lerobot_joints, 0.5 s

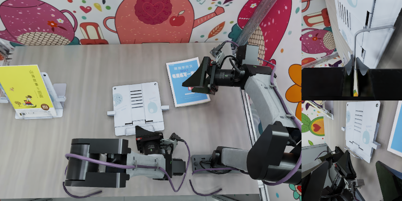R joints -8 82 55 -42 -60 7, 268 -119 173, 30 83 -47, 11 -52 -85, 86. L joints -92 98 39 -49 -61 -21, 136 78 59, 88 13 -46, -46 -5 -89, 3. Camera -23 28 810, 35 0 -94, -2 -100 -1
{"right_j1.pos": -8.2, "right_j2.pos": 81.8, "right_j3.pos": 54.5, "right_j4.pos": -42.4, "right_j5.pos": -59.7, "right_j6.pos": 7.0, "right_grip.pos": 99, "left_j1.pos": -92.2, "left_j2.pos": 98.5, "left_j3.pos": 38.6, "left_j4.pos": -49.4, "left_j5.pos": -60.6, "left_j6.pos": -21.1, "left_grip.pos": 3}

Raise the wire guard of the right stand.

{"right_j1.pos": -8.2, "right_j2.pos": 81.8, "right_j3.pos": 54.5, "right_j4.pos": -42.4, "right_j5.pos": -59.7, "right_j6.pos": 7.0, "right_grip.pos": 100, "left_j1.pos": -92.2, "left_j2.pos": 99.0, "left_j3.pos": 38.6, "left_j4.pos": -48.9, "left_j5.pos": -60.4, "left_j6.pos": -21.1, "left_grip.pos": 30}
